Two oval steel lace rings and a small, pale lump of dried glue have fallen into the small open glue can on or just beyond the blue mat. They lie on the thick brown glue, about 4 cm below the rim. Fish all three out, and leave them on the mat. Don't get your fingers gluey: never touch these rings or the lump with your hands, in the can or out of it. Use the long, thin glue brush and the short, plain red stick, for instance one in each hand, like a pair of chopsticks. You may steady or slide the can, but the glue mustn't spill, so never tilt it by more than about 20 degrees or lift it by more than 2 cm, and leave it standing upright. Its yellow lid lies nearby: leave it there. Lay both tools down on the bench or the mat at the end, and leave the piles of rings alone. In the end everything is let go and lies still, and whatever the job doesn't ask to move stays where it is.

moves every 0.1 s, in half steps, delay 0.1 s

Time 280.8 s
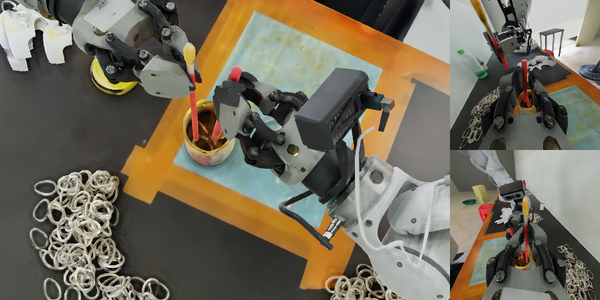C575 R499604291579498438438500421007e439549386 L506619300422497562561520577012e611566276

R503506487 L486494512497500499500
R503508492503500501500 L487490509
R503510496 L487490505
R502514499 L488494502499500503500
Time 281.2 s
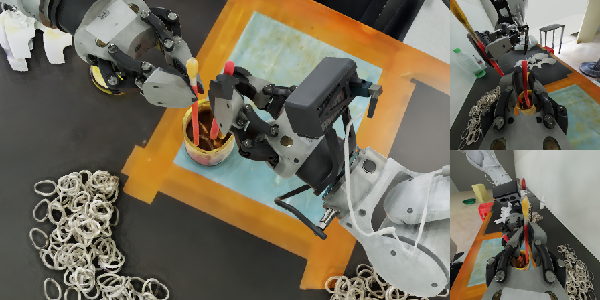C575 R499605289578499438438501422007e440550385 L504620301422500563561521576012e610566276

R503512501 L491496500
R503512501 L495496498
R501514502 L495498498
R501512502 L495498498
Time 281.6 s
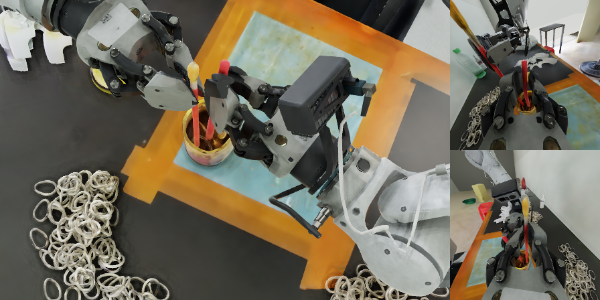C575 R499606289578499438438501422007e440551384 L503620301422500562561522576012e609567277

R500508500
R502506499
R503504501
R501504502
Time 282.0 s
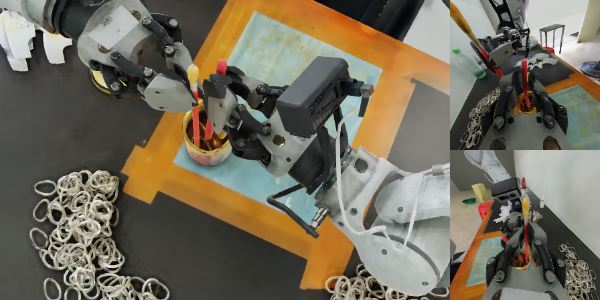C575 R499607289578499438438501422006e440551384 L503620301422500562561522576012e608567277

R501504502
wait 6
L499496498503500501500
L495496496
L494498497
L494498497
L495498494
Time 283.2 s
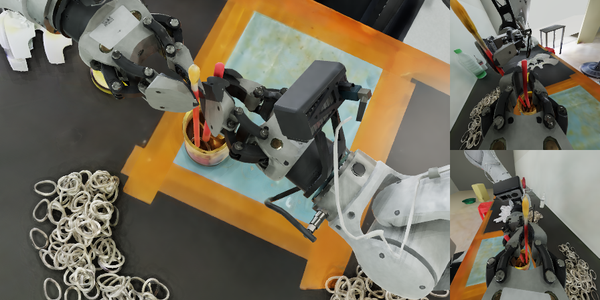C575 R499607289578499438438501422006e440551384 L502620301422499562561521577012e608567277

L497502495
L498504496
L500506500
L500506500
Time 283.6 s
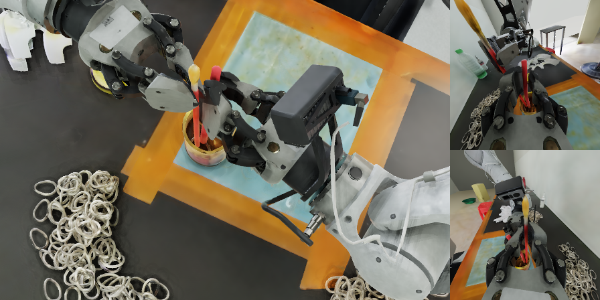C575 R499607289578499438438501422006e440551384 L501620300422498562561521577012e607568277

L502502499
L503498501
L502494499
L501488497
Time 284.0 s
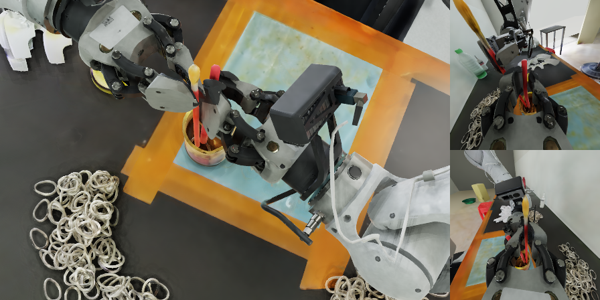C575 R499607289578499438438501422006e440551384 L501620300422499562561521577012e607568277

L499486498
L498484496
L499488498
L499492498
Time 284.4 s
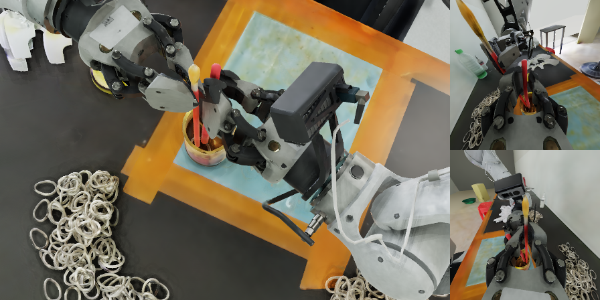C575 R499607289578499438438501422006e440551384 L501619300422499562561521577012e608567277

L498494501
L497494499
L500494500
L500494500
L500494500
L499496498
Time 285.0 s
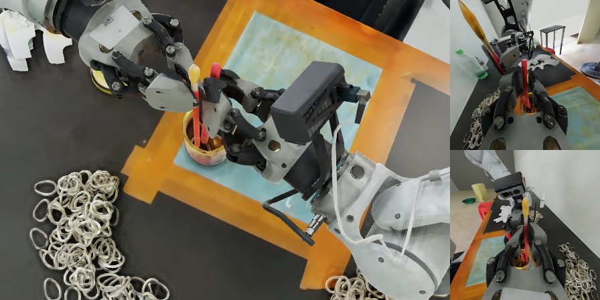C575 R499607289578499438438501422006e440551384 L501618300422499562561521577012e608566277

hold
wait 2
R500500500500500500505 L505502504500500500505
R501498502 L507504510
R504498503498500501500 L508510512
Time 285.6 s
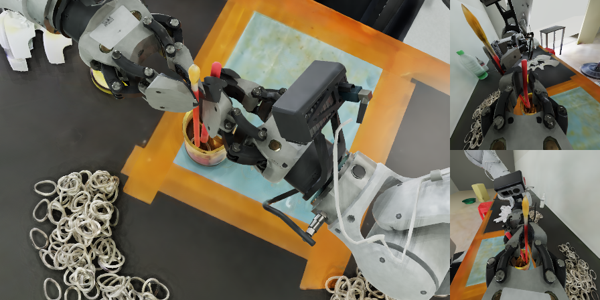C575 R500607290578499438438501422006e440551384 L502618300422498562561521577012e608567277

R504496503 L508514512
L506512508
R499496498 L505512504
R498496496 L504514503
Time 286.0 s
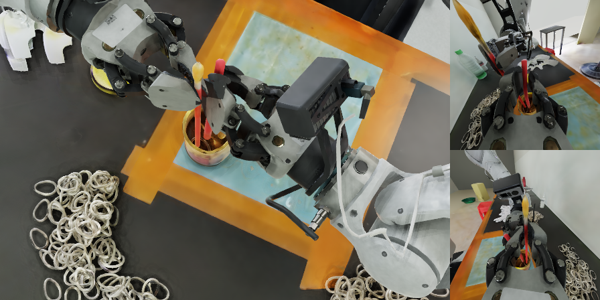C575 R500607290578500438438500422006e440551384 L502619301422498562561521577012e609567277

R495496494 L502514504
R494498492 L500508504
R494498492 L500506504
R496500493 L502506504
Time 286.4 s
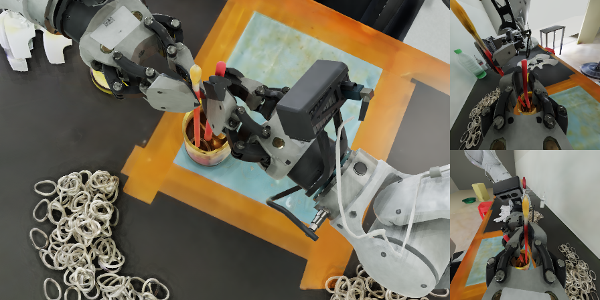C575 R500607289579499438438500421006e440551383 L503620301422498562561521577012e608568277

R497500495 L502506504
R496502497 L502504504
L502504504
L501504502
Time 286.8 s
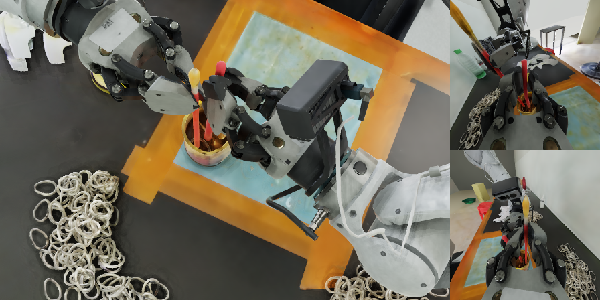C575 R499607289579499438438500421006e440551383 L503621301422498562561521577012e608568277

L501504502
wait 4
L500502500
R499500498
hold
R499498498
hold
R499496498
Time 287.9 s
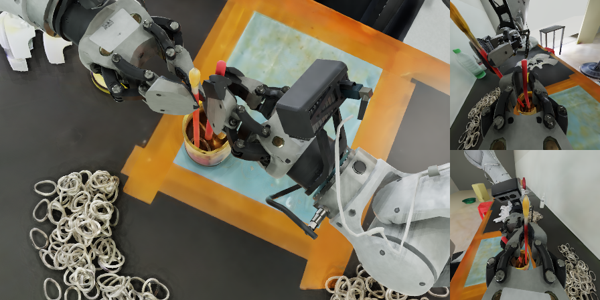C575 R500607289579499438438500421006e440551383 L503621301422499562561521577012e608568277

R496498497
R496498497
R496498497
R496498497
R496498497
hold
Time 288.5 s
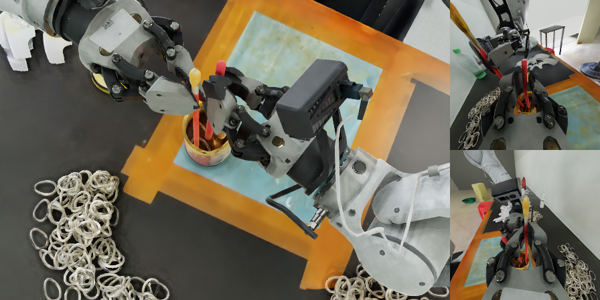C575 R499607289579499438438500421006e440551383 L503621301422498562561521577012e608568277

hold
hold
R500496500
R500496500
R500496500
R502496499
R502496499
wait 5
R500496500501500497500 L498496496504500498500
R499496498504500495500 L495492494506500495500
R494498492510500493500 L492492493506500495500
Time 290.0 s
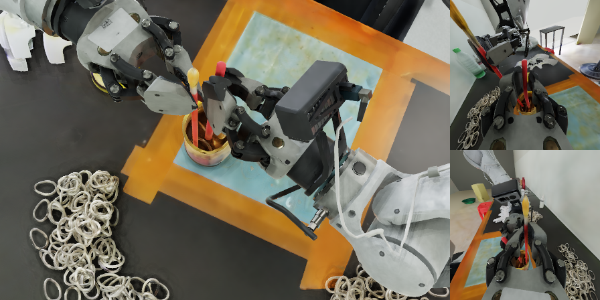C575 R499606288578499438438502422006e440551383 L502621301422499562561518577012e608568277

R490502489512500492500 L493494495505500497500
R493502490508500494500 L493494495
R499506494 L494494497
R502510499 L496494497
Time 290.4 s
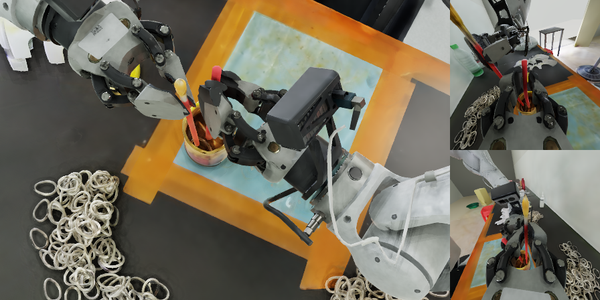C575 R497606286578499437438509422006e441551382 L502621300422499562562516577012e607568277

R504510503 L496494497
R504510503 L495496496
R503506501 L495496494
R503506501 L495496494
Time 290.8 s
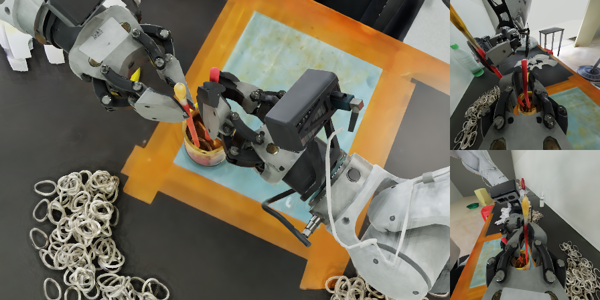C575 R497607286578499437438509422006e441552381 L501621300422499562561515577012e606568278

R504506503 L495496494
R504504503 L493498495
R504504503 L495498496
R504506503 L496500497
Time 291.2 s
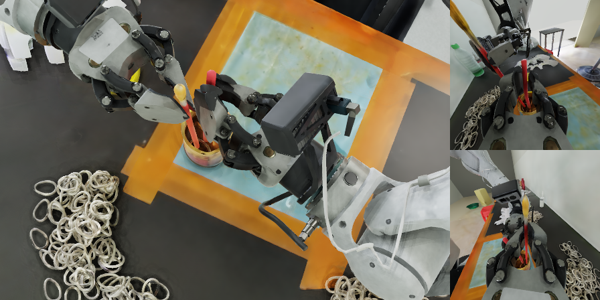C575 R497607286578499437438509422006e441552381 L501621299422498562561515577012e605568278

R502504504
R502504504
R502504504
R502504504
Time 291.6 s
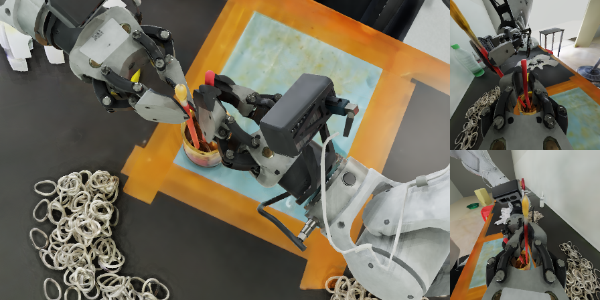C575 R497607286578498437438509422006e441552381 L500621299422499562561515577012e605568278

R501504502
R501504502
R501504502
hold
hold
hold
hold
hold
hold
hold
L500498500
L499498498
L499496498
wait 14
L500496500
hold
hold
hold
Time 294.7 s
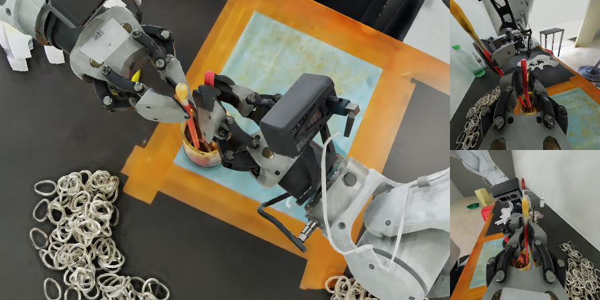C575 R497607286578498437438509422006e441552381 L500620299422498562561515577012e605568278

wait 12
L500498500
L500496500
L500496500
L500496500
L500496500
L499496498
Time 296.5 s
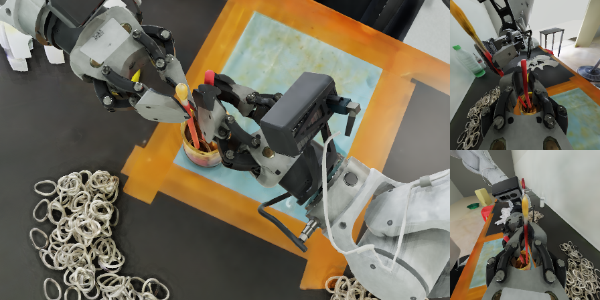C575 R497607286578498437438509422006e441552381 L500619299422498562561515577012e606567277

L499496498
L499496498
hold
hold
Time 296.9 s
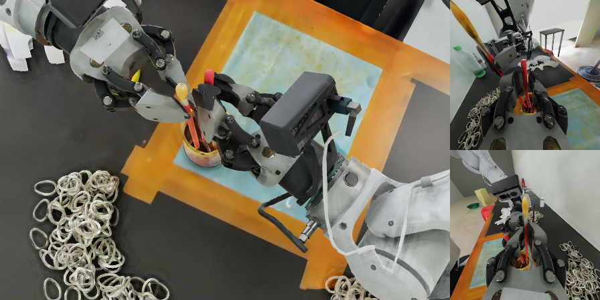C575 R497607286578498437438509422006e441552381 L500619299422498562561515577012e606567277

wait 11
L500498500
L500498500
L497496499
L497496499
L497498499
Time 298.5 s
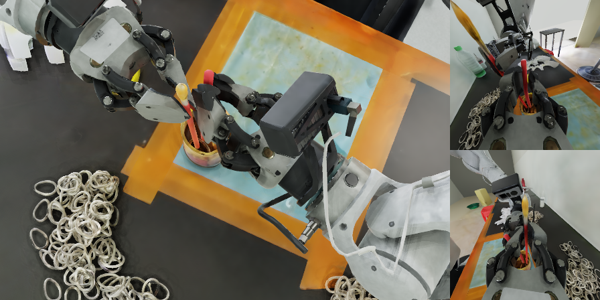C575 R498607286578498437438509422006e441552381 L500618298422498562561516578012e606567277

L497498499
hold
L498500501
hold
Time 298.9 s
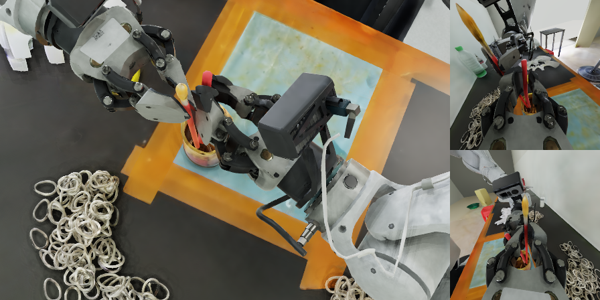C575 R498607286578498437438509422006e441552381 L500618298422498562561516578012e606567277

hold
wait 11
L505502506
L511504512
L512510514
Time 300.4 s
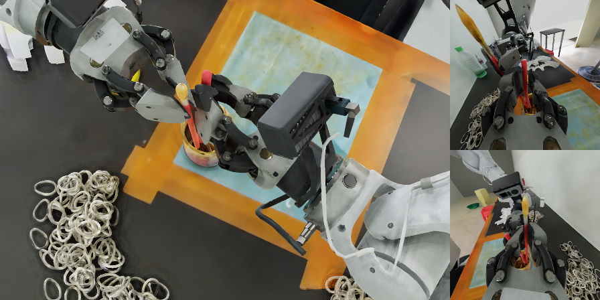C575 R498607286578498437438509422006e441552381 L500618298422498562561516578012e606567277

L511514512
L506512508
L502510504
L499508498
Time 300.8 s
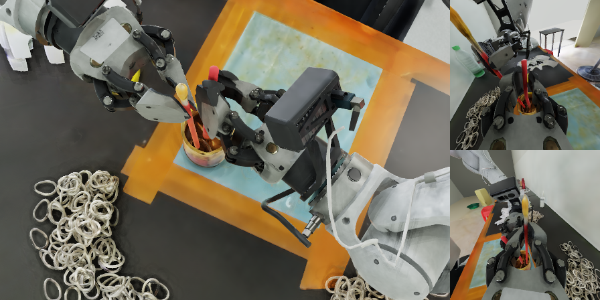C575 R498607286578498437438509422006e441552381 L501620300422498562561516577012e607567277

L496504497
L496504497
L498504496
L499504498
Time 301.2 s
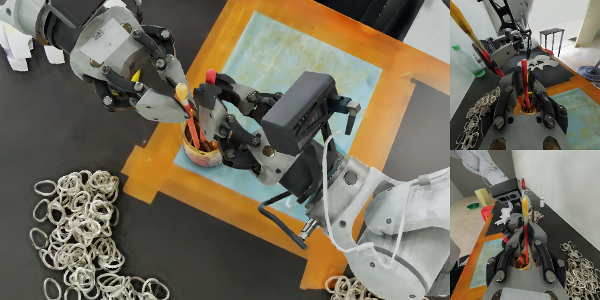C575 R498607286578498437438509422006e441552381 L500620299422498562561516577012e605568278

L500506500
L500506500
L502508499
L503508501
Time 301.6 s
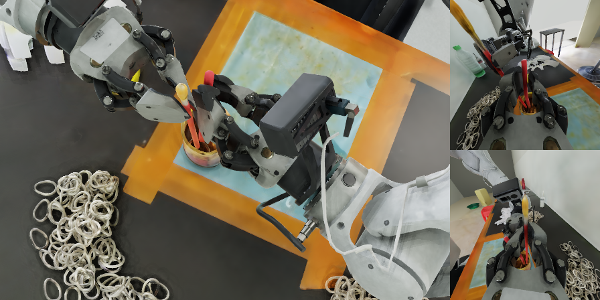C575 R498607286578498437438509422006e441552381 L500620299422498562561516578012e605568278

L503506501
L503506501
L503504501
L502504499
L502502499
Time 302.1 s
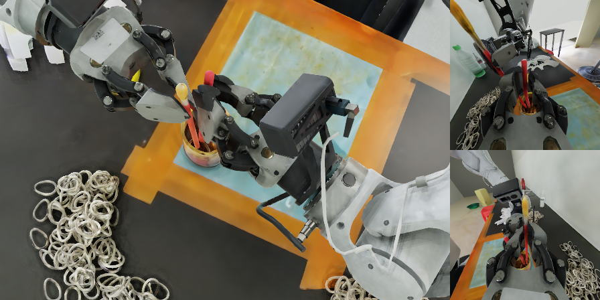C575 R498607286578498437438509422006e441552381 L500620299422498562561516578012e605568278

hold
L502500499
hold
L501498497
hold
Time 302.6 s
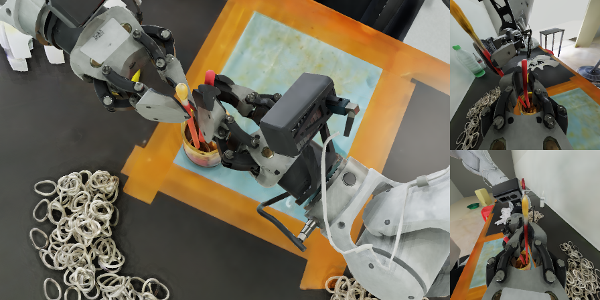C575 R498607286578498437438509422006e441552381 L500620299422498562561516577012e605568278

L499498498
L499496498
L499494498
L501494497
L499494498
L497492499
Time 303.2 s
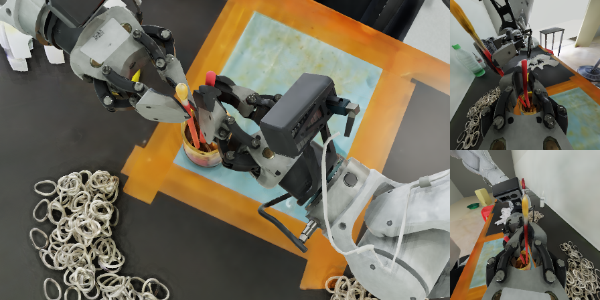C575 R498607286578498437438509422006e441552381 L500620299422499562561515577012e606568277

L497492499
L497492499
L498492501
L498494501
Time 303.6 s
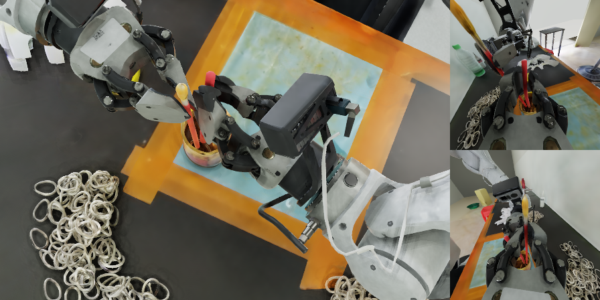C575 R498607286578498437438509422006e441552381 L500619299422499562561515577012e606567277

hold
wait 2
R496498497501500497500 L501500502500500496500
R493492495503500494500 L500500504503500492500
R492494493503500494500 L500502504504500491500
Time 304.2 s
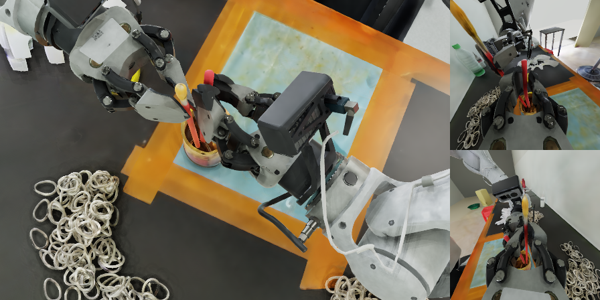C575 R497607287578498438439512422006e441552381 L500619299422500562562513578012e606567277

R493494490504502495500 L496506502503500489500
R494496489 L497506499501500493500
R499498494
R497500495 L500504500
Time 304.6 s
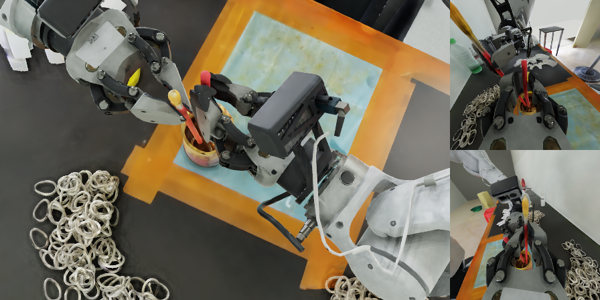C575 R497608286578498438439515423006e441552380 L500620299422502562562510578012e606566277

R498504496 L500506500
R498502496 L497506499
L496506497
R496502497 L497506499
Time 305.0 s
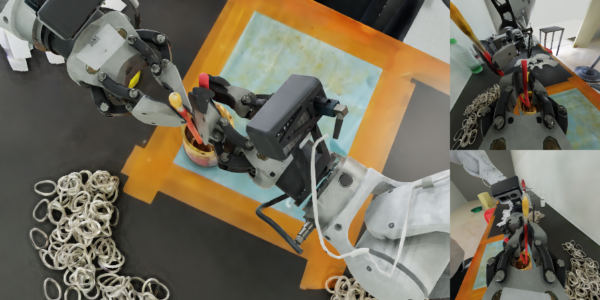C575 R497608285578497437439515423006e442553380 L499620298422502562562510578012e606566277

R497502499 L499506498
L499508498
L499510498
L500508500
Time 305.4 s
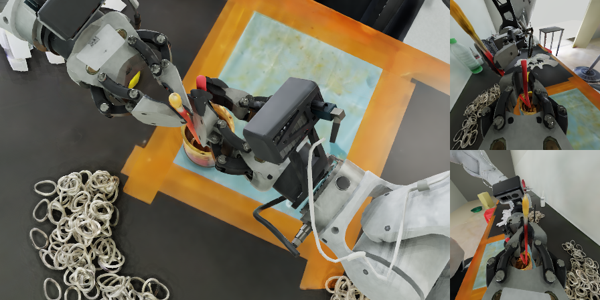C575 R497608285578497438439515423006e442553380 L499620298422502562562510578012e605567277

L503508501
L503508501
L503508501
L503508501
L503508501
L503508501
L502506499
L502506499
L503506501
L503506501
L503506501
L502506499
R496498497 L503500501
R496494497 L503494501
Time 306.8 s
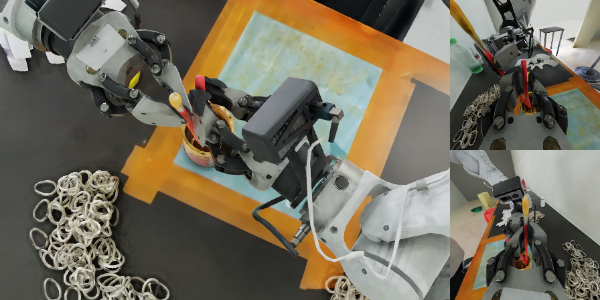C575 R497608285578497438439515423006e442553380 L499620298422502562562509578012e605567277

R495494494 L507494505
R492494493 L510494511
R492496493 L507498510
R494496492 L504502507
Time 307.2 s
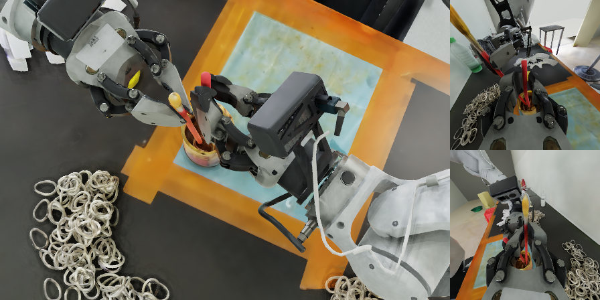C575 R497608285578498438439515422006e442552380 L500620299421504562562510578012e607566276

R495498494 L500502504
R495500494 L499504503
R495500496 L498504501
R495502496 L497504499
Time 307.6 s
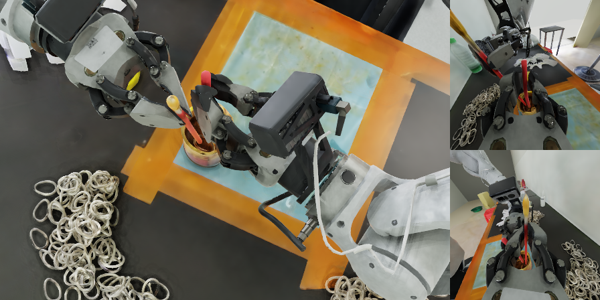C575 R496608285578498438439515422006e442553380 L500620299421503562562510578012e606566277

R496502497 L496504497
R496502497 L496504497
R496502497 L498504496
R496502497 L498504496
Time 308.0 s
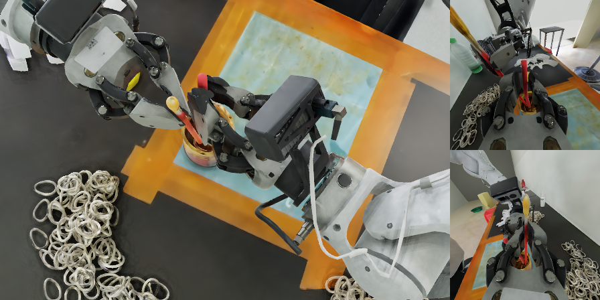C575 R496608285578497438439515423006e442553379 L499620298421502562562509578012e605567277

R496502497 L499506498
R496502497 L499508498
R496502497 L500508500
R496502497 L503510501
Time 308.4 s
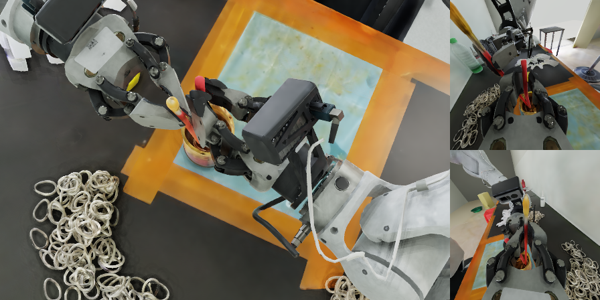C575 R496608285578497438439515423006e442553379 L498620298421502562562509578012e605567277

R496502497 L503508501
R496502497 L503508501
R496502497 L503508501
R496502497 L503508501
R496502497 L503508501
R496502497 L503508501
R496502497 L503508501
R496502497 L503508501
R496502497 L503508501
R496502497 L503508501
R496502497 L503508501
R496502497 L503508501
R496502497 L503508501
R499502503 L503504501
R501502506 L503500501
